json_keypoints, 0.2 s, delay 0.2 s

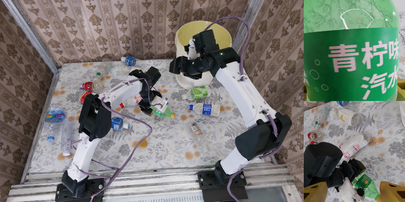R 385 -147 299, 50 43 -75, 5 -88 -48, 58. L 351 -40 68, -7 -28 -96, -79 60 -12, 58. Camera -117 -11 860, 54 -2 -84, -7 -100 -2
{"right": {"points": [324.6, -198.7, 388.7, 382.8, -112.4, 317.4, 386.4, -181.0, 280.1]}, "left": {"points": [359.2, -6.0, 182.8, 319.9, -16.2, 63.3, 381.7, -63.5, 72.7]}}

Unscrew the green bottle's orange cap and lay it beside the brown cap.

{"right": {"points": [292.0, -171.6, 377.5, 345.5, -70.7, 323.7, 356.7, -132.7, 276.2]}, "left": {"points": [353.6, 26.7, 223.4, 337.0, -15.4, 110.7, 368.0, -35.5, 120.0]}}
